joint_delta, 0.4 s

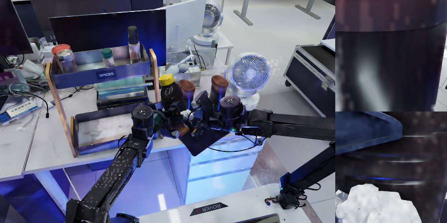R joints 56 73 62 -8 12 4, 265 29 285, 68 65 -33, 69 -72 0, 44. L joints -31 62 47 15 15 161, 311 73 325, 69 -72 -2, 67 65 -35, 56. Camera -286 236 867, 71 -17 -69, -24 -97 0

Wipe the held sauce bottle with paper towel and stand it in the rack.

R514470384577521503456 L501500498508502504460
